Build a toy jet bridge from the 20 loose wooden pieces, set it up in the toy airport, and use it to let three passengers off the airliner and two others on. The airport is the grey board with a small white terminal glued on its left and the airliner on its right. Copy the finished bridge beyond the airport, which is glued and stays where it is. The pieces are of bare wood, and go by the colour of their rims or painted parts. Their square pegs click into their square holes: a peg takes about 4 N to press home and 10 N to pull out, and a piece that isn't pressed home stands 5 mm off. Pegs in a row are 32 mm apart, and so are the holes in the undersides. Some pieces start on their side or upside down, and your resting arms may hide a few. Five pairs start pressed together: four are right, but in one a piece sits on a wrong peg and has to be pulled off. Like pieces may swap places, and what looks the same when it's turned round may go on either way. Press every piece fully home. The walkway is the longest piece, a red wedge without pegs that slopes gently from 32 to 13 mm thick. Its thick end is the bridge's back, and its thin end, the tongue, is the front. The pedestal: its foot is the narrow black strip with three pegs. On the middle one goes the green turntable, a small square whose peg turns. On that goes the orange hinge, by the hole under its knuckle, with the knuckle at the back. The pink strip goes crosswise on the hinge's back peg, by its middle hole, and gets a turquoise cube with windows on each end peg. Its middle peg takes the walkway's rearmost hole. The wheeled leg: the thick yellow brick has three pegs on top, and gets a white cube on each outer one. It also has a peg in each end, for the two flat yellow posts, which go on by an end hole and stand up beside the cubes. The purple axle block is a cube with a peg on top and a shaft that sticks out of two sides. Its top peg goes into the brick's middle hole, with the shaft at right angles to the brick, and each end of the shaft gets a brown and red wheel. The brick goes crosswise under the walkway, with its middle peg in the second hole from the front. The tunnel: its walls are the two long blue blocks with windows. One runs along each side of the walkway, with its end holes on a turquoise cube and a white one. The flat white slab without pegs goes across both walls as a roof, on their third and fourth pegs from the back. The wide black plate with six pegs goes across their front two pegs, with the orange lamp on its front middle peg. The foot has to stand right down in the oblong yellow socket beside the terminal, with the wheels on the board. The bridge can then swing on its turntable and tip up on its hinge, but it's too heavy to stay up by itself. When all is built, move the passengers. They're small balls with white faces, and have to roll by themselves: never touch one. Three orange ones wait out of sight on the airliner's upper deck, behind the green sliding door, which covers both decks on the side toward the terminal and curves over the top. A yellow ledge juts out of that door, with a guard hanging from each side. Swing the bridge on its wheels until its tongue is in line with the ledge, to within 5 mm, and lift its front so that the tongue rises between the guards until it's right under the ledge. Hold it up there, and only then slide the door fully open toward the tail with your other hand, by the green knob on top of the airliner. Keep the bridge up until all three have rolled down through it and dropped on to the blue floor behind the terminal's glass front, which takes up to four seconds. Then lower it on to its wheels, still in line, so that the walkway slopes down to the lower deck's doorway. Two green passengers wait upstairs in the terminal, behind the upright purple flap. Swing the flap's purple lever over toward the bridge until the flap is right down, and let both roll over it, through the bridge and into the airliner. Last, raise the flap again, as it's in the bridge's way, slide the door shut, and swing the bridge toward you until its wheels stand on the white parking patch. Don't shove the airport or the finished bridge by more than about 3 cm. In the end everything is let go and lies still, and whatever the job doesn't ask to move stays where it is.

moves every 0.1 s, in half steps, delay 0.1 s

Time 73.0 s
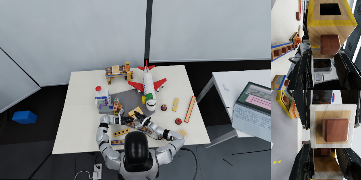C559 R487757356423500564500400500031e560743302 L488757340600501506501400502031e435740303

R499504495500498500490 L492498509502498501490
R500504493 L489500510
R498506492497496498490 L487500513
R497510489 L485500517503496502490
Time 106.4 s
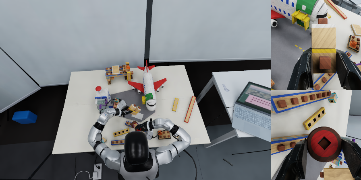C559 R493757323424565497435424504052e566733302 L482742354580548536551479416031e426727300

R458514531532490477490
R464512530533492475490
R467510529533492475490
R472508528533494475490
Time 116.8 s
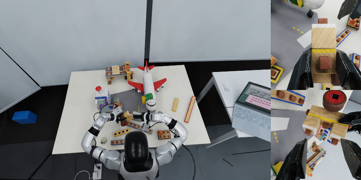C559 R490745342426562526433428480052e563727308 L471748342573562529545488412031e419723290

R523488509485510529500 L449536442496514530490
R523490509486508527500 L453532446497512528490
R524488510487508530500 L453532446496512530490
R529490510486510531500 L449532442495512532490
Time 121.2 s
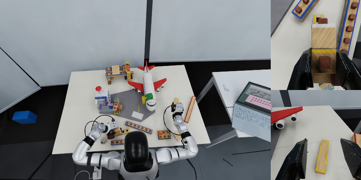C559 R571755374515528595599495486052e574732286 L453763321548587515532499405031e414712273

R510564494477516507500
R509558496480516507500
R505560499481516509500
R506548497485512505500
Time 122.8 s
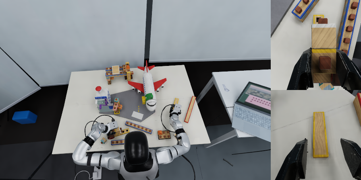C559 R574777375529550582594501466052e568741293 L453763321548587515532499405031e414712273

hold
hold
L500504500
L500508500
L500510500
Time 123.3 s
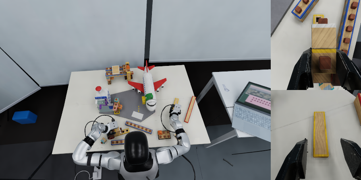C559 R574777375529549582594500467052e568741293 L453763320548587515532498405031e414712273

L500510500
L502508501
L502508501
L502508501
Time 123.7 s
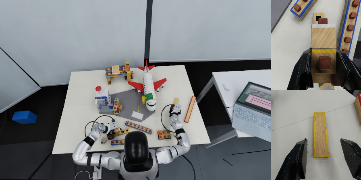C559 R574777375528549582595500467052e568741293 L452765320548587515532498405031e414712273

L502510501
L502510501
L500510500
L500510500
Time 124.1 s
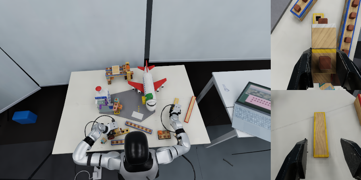C559 R574777375528549582595500467052e568741293 L453765320548587514531499405031e414713273

L502510501
L502510501
L502510501
L502510501
L502510501
L502502501
L502494501
L501494503502496501490
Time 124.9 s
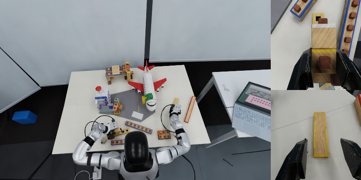C559 R574777375528549582595500467052e568741293 L452765320548587515531499405031e414713273

L501494503
L503496502
L503498502
L503500502
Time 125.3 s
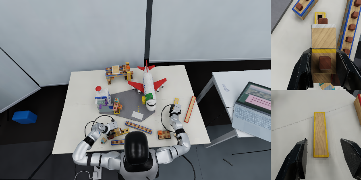C559 R574777375528549582595500467052e568741293 L452765321547587516533499406031e414712273

L504502500
L504504500
L504508500
L503506499
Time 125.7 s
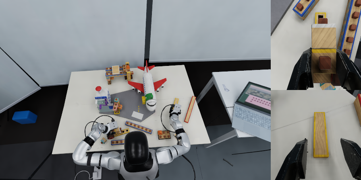C559 R574777375528549582595500467052e568741293 L452765321547587516533500406031e414712273

L504506498
L502506497
L502506497
L502506497
L502506497
L501506498
L501506498
L501500498
L501494498
L500494496
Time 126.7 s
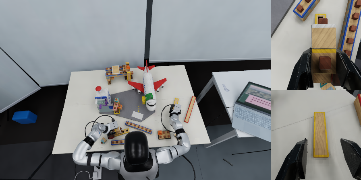C559 R574777375528549582595500467052e568741293 L452765321547586517533500406031e414713273

L501494494
L503496495
L504498498
L503500499
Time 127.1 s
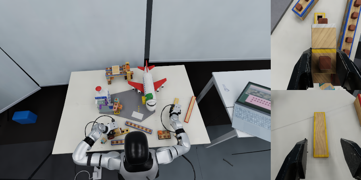C559 R574777375528549582595500467052e568741293 L452765321547587516533500406031e414712273

L501502498
L501504498
L503504499
hold
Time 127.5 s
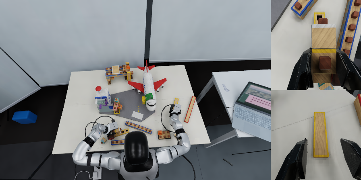C559 R574777375528549582595500467052e568741293 L452766320547587516534499406031e414712273

hold
hold
L503498502
hold
hold
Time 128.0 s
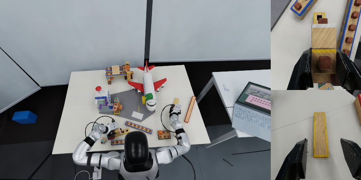C559 R574777375528549582595500467052e568741293 L452766320547587516534499406031e414713273

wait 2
L498504499498500499490
L498510496497498501490
L499512495
L495516492495498501490
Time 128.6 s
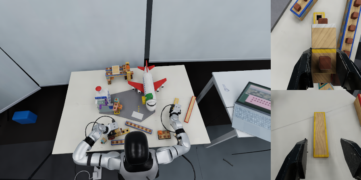C559 R574777375528549582595500467052e568741293 L453766320548587516533499406031e414713273

L493522491495496501490
L493520491494496503490
L493516491495496501490
L495512492495498501490
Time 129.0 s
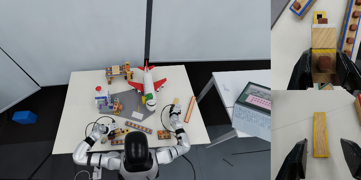C559 R574777375528549582595500467052e568741293 L453768320547587516533499406031e414713273

L495512492495498501490
L495512492493498500490
L495512492493498500490
L496512491495498501490
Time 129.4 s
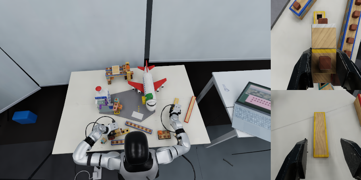C559 R574777375528549582595500467052e568741293 L453768320547587516533499406031e414713273

L496512491495496501490
L496512491495496501490
L498504496497498501490
L500498500500500500490
L500498500500500500521
L500498500500500500521
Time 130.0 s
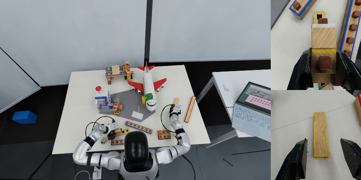C559 R574777375528549582595500467052e568741293 L453768320548587516533499406033e414714273

L500498500500500500516
hold
hold
hold
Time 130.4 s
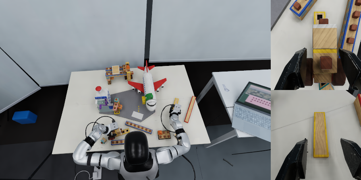C559 R574777375528549582595500467052e567741294 L453767321548587516533499406051e414714273

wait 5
R502520508
R501540517
R507550523
R508552521498502499500
R511540516
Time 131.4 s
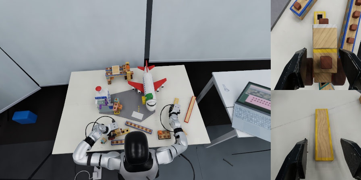C559 R574783378528549583594501467052e564744296 L453767321547587516533499406051e414714273

R507532511
R504518505
R498510503
R495504501
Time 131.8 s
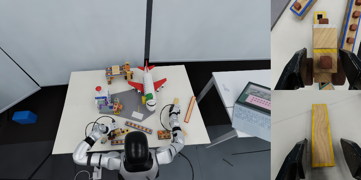C559 R576787380529549582594501466052e561745299 L453767321547587516533499406051e414714273

R494502503
R492502502498498499467
R492502502498498499467
R495502501498500499478
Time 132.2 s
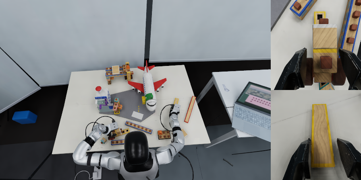C559 R575787380529549582594500466036e561745299 L453767321547587516533499406051e414714273

R496502500500500500488
R496502500500500500488
R496502500500498500488
hold
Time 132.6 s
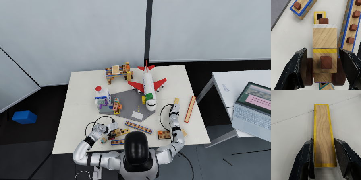C559 R575787380529549582594500466031e561745299 L453767321547587516533499406051e414713273

hold
R499472497 L492476498
R498440496500496500490 L486450496
R491436483505486499490 L515438502502504492500
R485444477510476499490 L549440511506508482500
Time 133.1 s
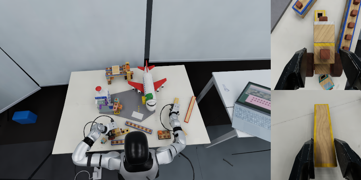C559 R574783379527550582595498470031e564743298 L451762320546587516533500406051e414711272

R483462481510476499490 L554460511503506483500
R482458487512476500490 L560470508502504480500
R486462485512476500490 L568474508503504479500
R489462479513474498490 L577472511505504475500
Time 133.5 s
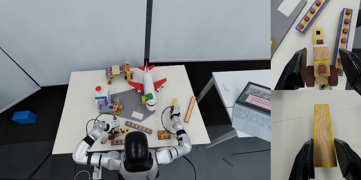C559 R572779374516548586599496484031e569740291 L460755322556581517529500404051e414712275

R486458476514468496490 L574484509505502475500
R484454472515464495490 L569498509504500477500
R486454469516460493490 L544504505502500485500
R486454469517460491490 L522502502500500493500
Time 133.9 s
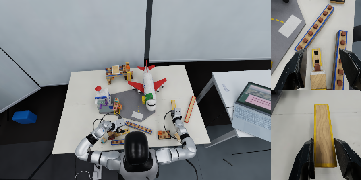C559 R569776367499545589600495504031e574735284 L472752324566572519527500404051e415717280

R494460466513460487490 L504502500
R500462465512460484490 L503502499
R504468465507460481490 L505502499
R509474466505462480490 L505502499
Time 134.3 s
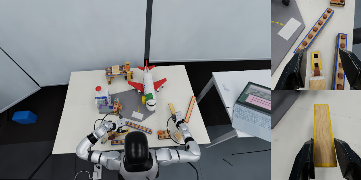C559 R567773359479544587595489529031e576729279 L474753324567572519528500404051e415718281

R485474466501464482490
R458474466501464487490
R457474479501474494490
R456476483501472498490
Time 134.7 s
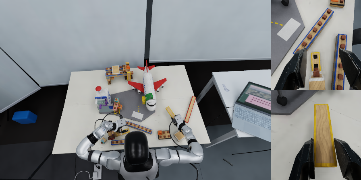C559 R563771352464548580585481549031e578722277 L474753324568571519528499404051e415719281

R460482481498468499490
R459486476497460498490e500494500
R464490474496460500490
R473492475496460500490
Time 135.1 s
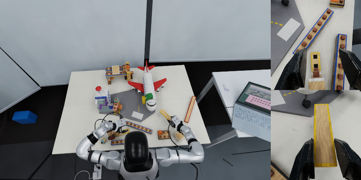C559 R554770347447550568572484568031e578720277 L474753324568571519528499404051e415719281

R479494476495460497490
R476492479494460499490
R472496476491462499490
R464492479491462504490
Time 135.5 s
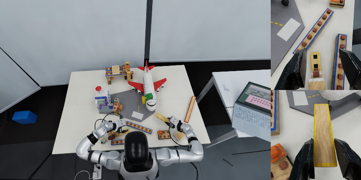C559 R547768343431552551552486585031e577721279 L474753324568571519528499404051e415719281

R459490483488462505490
R448484490489462507490
R441480493487464506490
R435482492487466506490
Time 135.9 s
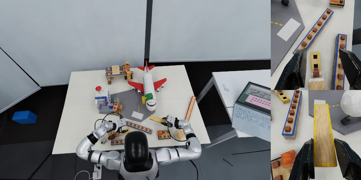C559 R537765341419551529529492595031e576724283 L474753324568571519528499404051e415719281

R430484489488468505490
R442490489491476504490
R442494484494478503490
R436496483495476501490
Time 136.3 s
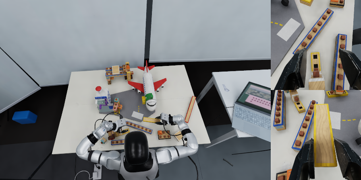C559 R525762340414549511511498599031e574728290 L474753324568571519528499404051e415719281

R428494481496474502490
R429500479498474499490
R428504476498476499490
R430502477500476500490
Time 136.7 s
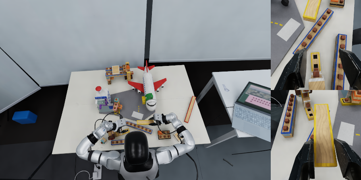C559 R512762336413549495494499600031e571731295 L474753324568571519528499404051e415719281

R452502483498484499490
R460500488500488500490
R464500490500490500490
R463496492502490501490
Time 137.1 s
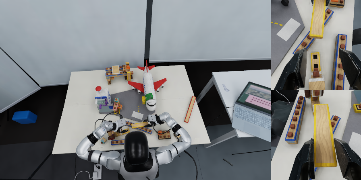C559 R503763332414549485482500598031e568733300 L474753324568571519528499404051e415719281

R471498494500492500490
R475496495500494500490
R479496497502494501490
R482496499
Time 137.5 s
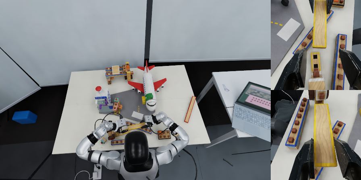C559 R498763330416550479477501597031e565735302 L474753324568571519528499404051e415719281

R482494499501496503490
R482494499501496503490
R482494499
R488494500
